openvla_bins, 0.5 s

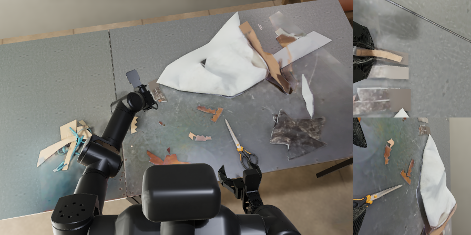R 229 174 1166, -11 -55 83, 99 -12 5, 95. L -173 -74 1409, -19 1 98, 89 -43 18, 15. Camera 1297, 0 -38 -93

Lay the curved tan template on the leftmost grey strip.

128 128 128 128 128 128 255 128 129 130 127 127 128 78
